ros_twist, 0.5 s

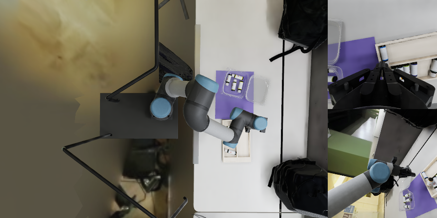R 541 -86 112, 0 0 -100, -18 -98 0, 2. Camera 38 -51 1980, -1 3 -100, 100 0 -1

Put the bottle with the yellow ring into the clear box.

twist: {linear: {x: -0.037, y: -0.004, z: -0.015}, angular: {x: -0.19, y: -0.18, z: -0.71}}
gripper: {position: 0.050}
